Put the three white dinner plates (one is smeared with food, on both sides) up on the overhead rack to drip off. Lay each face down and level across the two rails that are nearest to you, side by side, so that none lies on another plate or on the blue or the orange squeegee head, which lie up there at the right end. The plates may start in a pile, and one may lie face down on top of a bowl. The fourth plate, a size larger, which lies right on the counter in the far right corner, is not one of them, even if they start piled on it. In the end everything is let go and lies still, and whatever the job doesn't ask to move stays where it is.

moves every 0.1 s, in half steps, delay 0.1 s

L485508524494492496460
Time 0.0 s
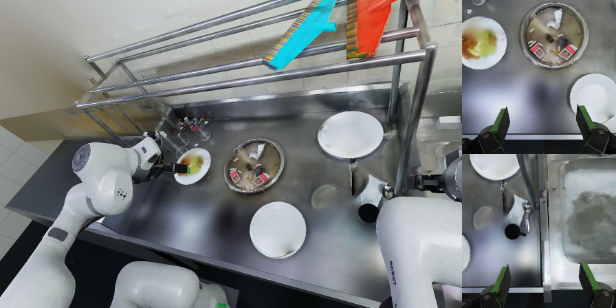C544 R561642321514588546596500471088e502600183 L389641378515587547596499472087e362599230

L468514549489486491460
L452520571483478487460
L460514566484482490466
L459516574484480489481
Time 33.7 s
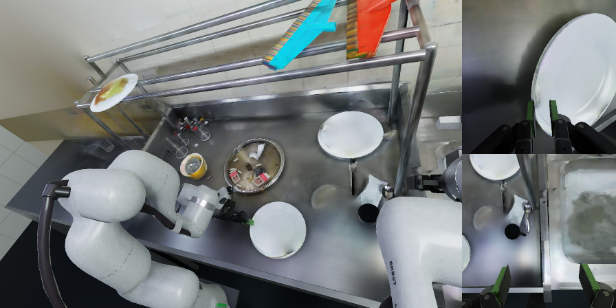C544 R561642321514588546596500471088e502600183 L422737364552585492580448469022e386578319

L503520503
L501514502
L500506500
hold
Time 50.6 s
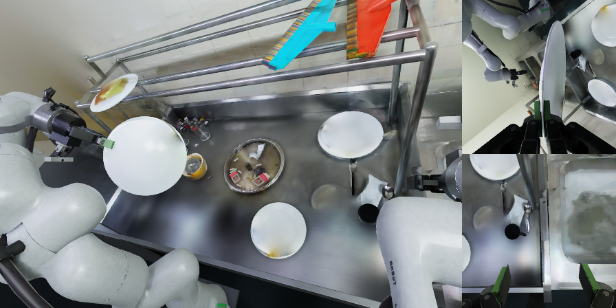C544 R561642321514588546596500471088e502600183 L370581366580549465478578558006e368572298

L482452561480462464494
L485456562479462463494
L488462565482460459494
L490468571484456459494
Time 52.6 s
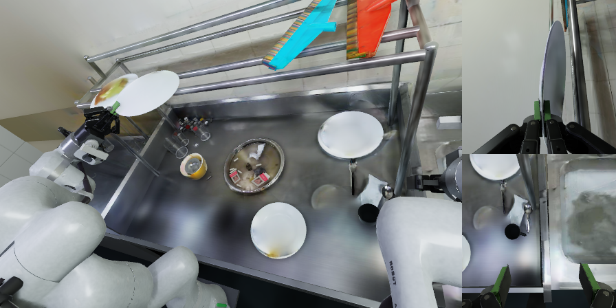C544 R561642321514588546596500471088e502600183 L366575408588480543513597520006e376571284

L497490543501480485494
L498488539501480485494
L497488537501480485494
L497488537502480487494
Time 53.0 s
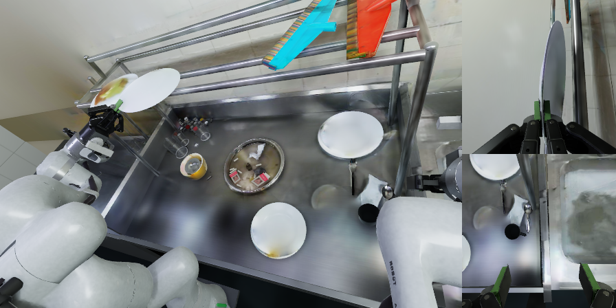C544 R561642321514588546596500471088e502600183 L366576412585477548515597519006e377571284

L497488530502482487494
L497486524503484489494
L496486520503486491494
L495484518503488491494
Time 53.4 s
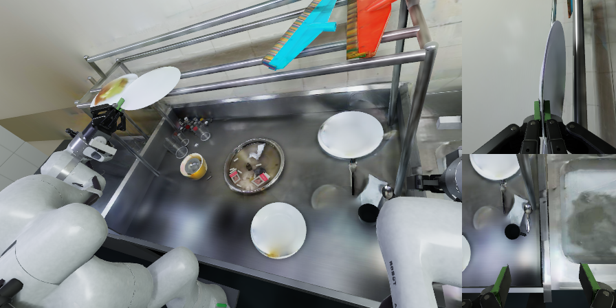C544 R561642321514588546596500471088e502600183 L366577414583476550517597519006e377572283

L493484517503488491494
L493484517503488491494
L494488515504488492494
L497492509503492495494
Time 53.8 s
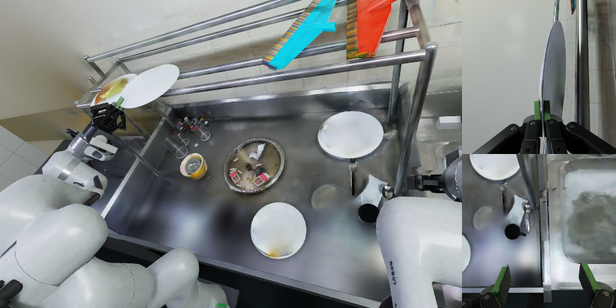C544 R561642321514588546596500471088e502600183 L366576416581473552519596520006e378572283

L497496503
hold
L496500499
L496500501
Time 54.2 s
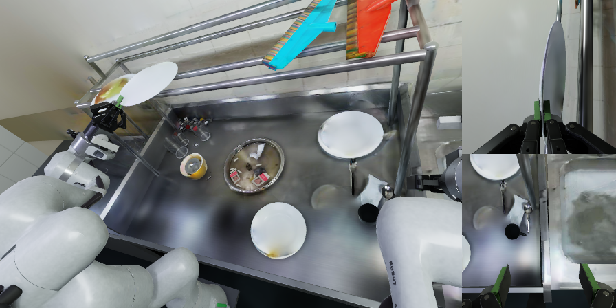C544 R561642321514588546596500471088e502600183 L366575416579472554520596521006e378572281

hold
hold
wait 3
L506508530499496498494
L511512551499492496494
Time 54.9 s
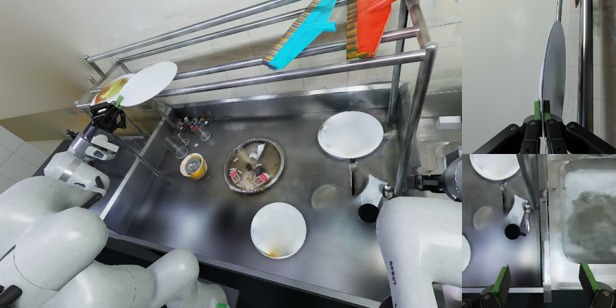C544 R561642321514588546596500471088e502600183 L366575416579471555520596521006e378572281

L512516563499492496494
L514528561499492496494
L509536552
L502538544500496500494
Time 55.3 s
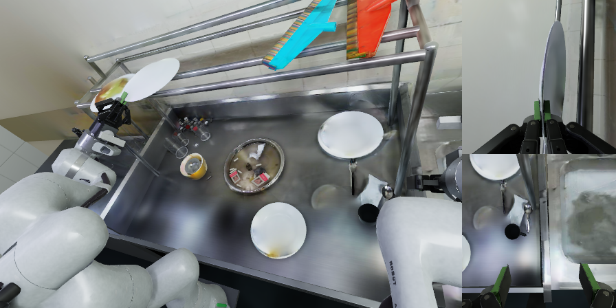C544 R561642321514588546596500471088e502600183 L368576423576470558521595522006e378572283

L498530532
L497526524
L497524518
L501524515
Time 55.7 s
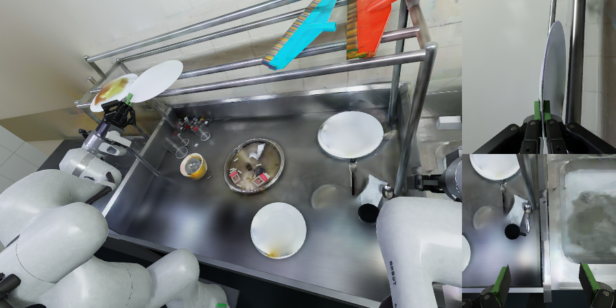C544 R561642321514588546596500471088e502600183 L368580426575470559520595522006e376571285

L500524513
L501524510
L501524510
L501520510
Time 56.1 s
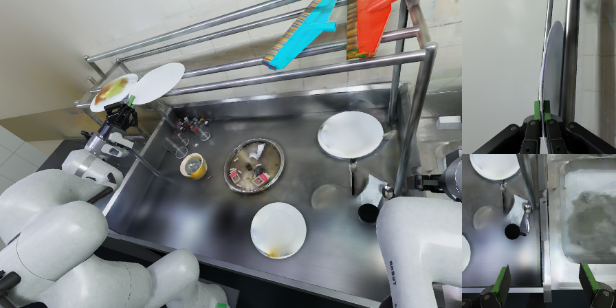C544 R561642321514588546596500471088e502600183 L368583427575470560520595522006e376571286

L501514508
L501510508
L501510508
L501510508
L501510508
L500510506
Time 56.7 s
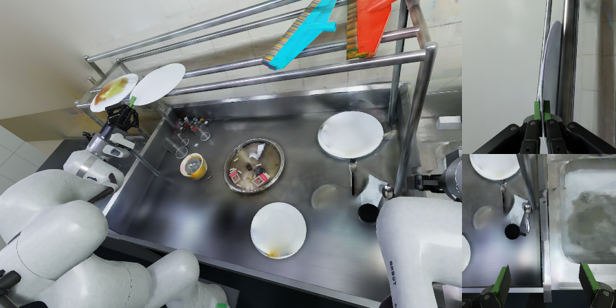C544 R561642321514588546596500471088e502600183 L368584427574470560520595522006e376571286

L502508506
L502506506
L501506504
L501504504
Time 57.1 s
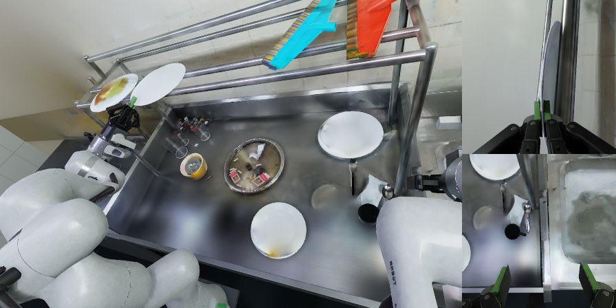C544 R561642321514588546596500471088e502600183 L368585427574469559521595523006e375571287

L499504503
L498504501
L497504499
L497504499
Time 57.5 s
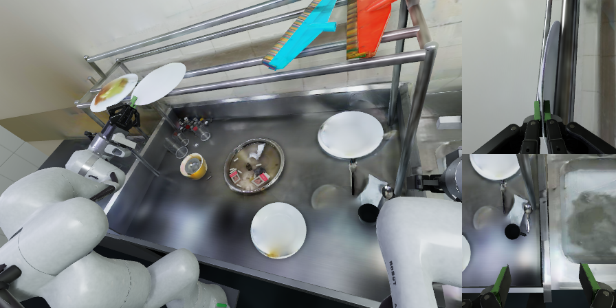C544 R561642321514588546596500471088e502600183 L368585428575469559521595523005e375571288

L497504497
L497504497
L497504497
L499504498
L499504498
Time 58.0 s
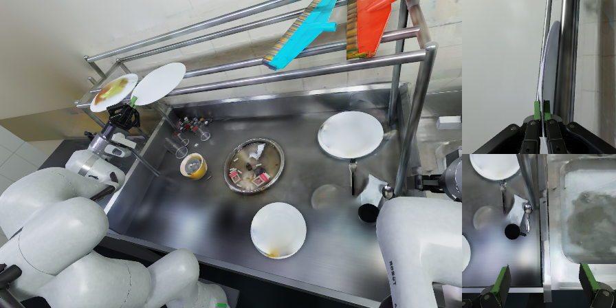C544 R561642321514588546596500471088e502600183 L368585428575469559521595523005e375571288

L501504497
L501504497
L499504498498500501517
L499504496498500501517
L484510484498500501517
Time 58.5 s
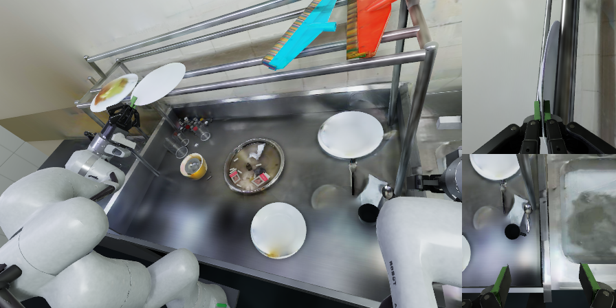C544 R561642321514588546596500471088e502600183 L368585428575469559521595523005e375571288

L468512473500500500507
L458528455507502502500
L453542442513504502500
L465538452515502501500
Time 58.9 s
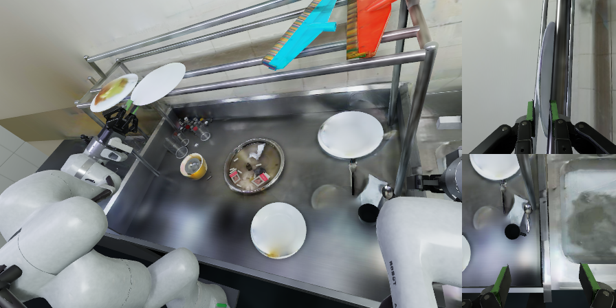C544 R561642321514588546596500471088e502600183 L363588424576472559518596523022e374571288

L491554459527504506500
L516564465538508513500
L523552474533506510500
L524560475537506511500
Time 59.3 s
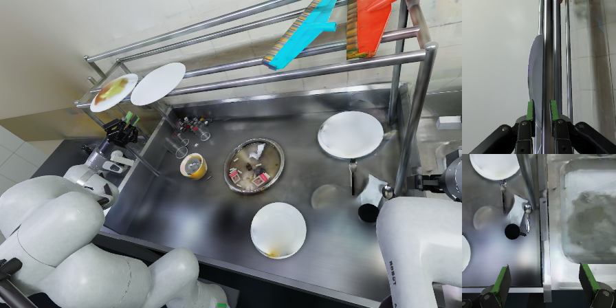C544 R561642321514588546596500471088e502600183 L361596418579469553515593533022e371572292

L527564474542506512500
L524550475537506509500
L526558477539506508500
L532564475542506512500
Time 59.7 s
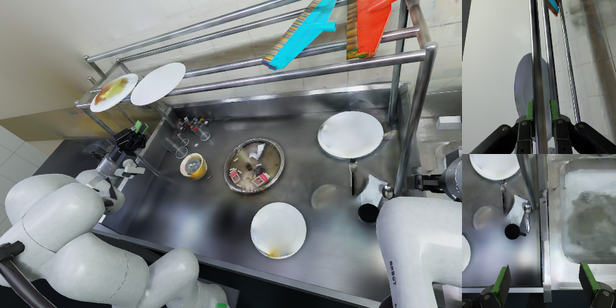C544 R561642321514588546596500471088e502600183 L364605414583466544511587548022e367572298

L529552478537506509500
L530558477539506510500
L532564477544506511500
L530552482537506511500
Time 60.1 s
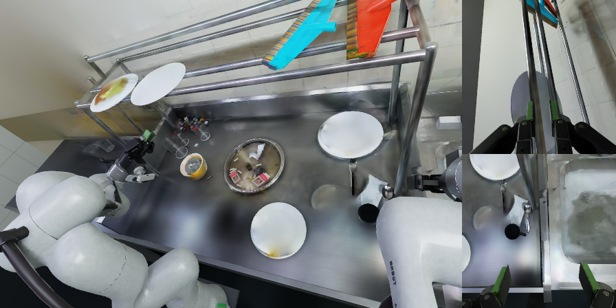C544 R561642321514588546596500471088e502600183 L368615410586463535508578562022e363574305

L533558485541506510500
L537564484544506511500
L534554487539506510500
L537562486541506510500
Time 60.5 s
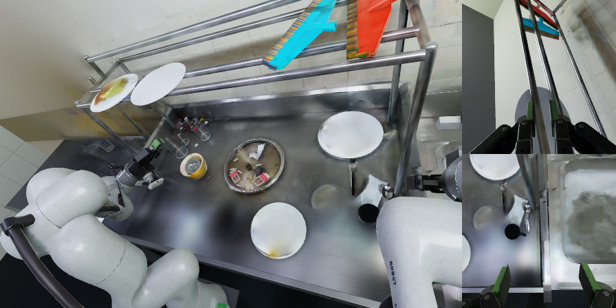C544 R561642321514588546596500471088e502600183 L371623406589463527505567574022e360576311

L539566483544508511500
L535554486539508508500
L537560486543508509500
L541566482545508510500
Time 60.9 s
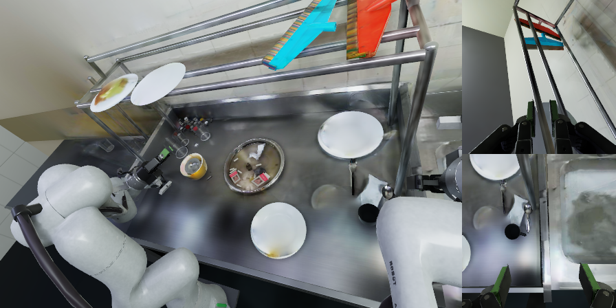C544 R561642321514588546596500471088e502600183 L376634402592464517505551586022e357580319

L537554486540506508500
L539560485542506507500
L542566480547508510500
L537552484539506508500
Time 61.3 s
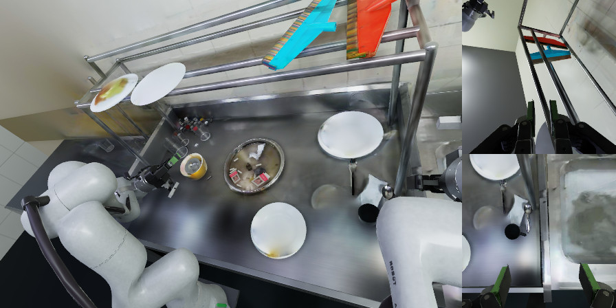C544 R561642321514588546596500471088e502600183 L380644399594467507505534594022e354583325

L537558484543506509500
L541566482547506510500
L535554486539506508500
L540564487541506510500
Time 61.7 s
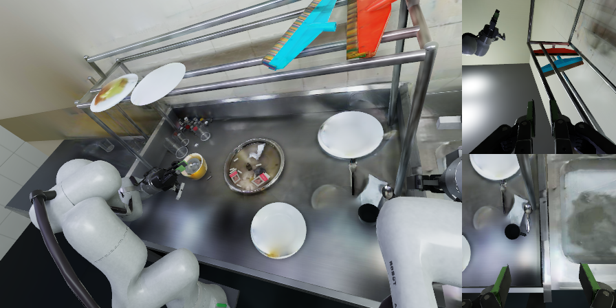C544 R561642321514588546596500471088e502600183 L383653395596470498507515599022e353586330

L541572484546506512500
L546582479556506515500
L548586478558506517500
L548586478560508516500
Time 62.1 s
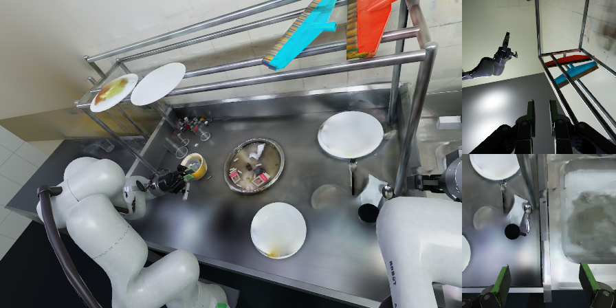C544 R561642321514588546596500471088e502600183 L387663391597477490509495599022e353589334

L547584476559508514500
L544582475559508514500
L544580475559508514500
L542578474559508514500
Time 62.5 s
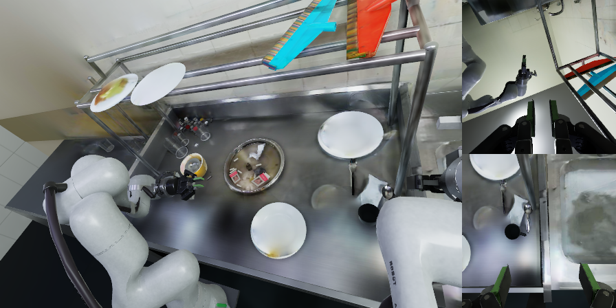C544 R561642321514588546596500471088e502600183 L392675386598488481514468594022e354590336

L543576471559508514500
L544572469559508514500
L546570466559508514500
L543566465560508516500
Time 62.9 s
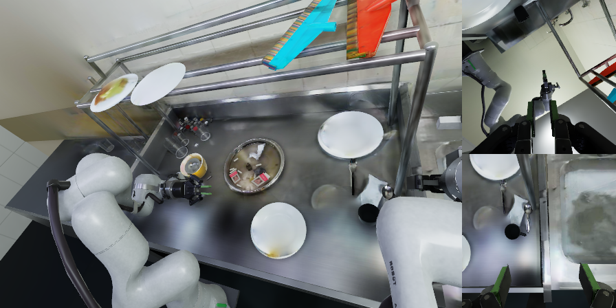C544 R561642321514588546596500471088e502600183 L395687383597501476521444581022e355591338

L543562463560510516500
L542556461561510518500
L541552459561510518500
L539548458561510520500
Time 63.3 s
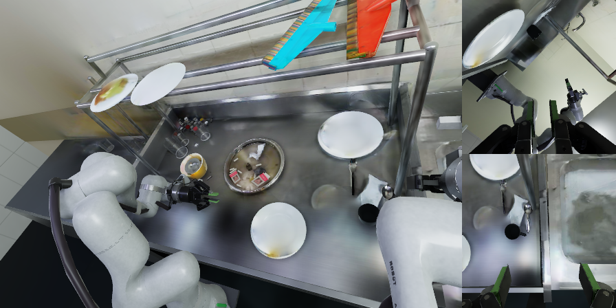C544 R561642321514588546596500471088e502600183 L399699380595514473528426561022e358590338

L538546456561512520500
L538544456559512521500
L536544455560514522500
L536544457558514523500
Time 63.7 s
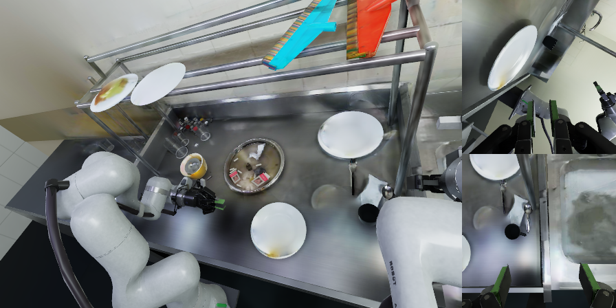C544 R561642321514588546596500471088e502600183 L402708376592529474537415537022e361587335

L536542457558514523500
L537542458558514523500
L538542462557512521500
L542540467555510520500
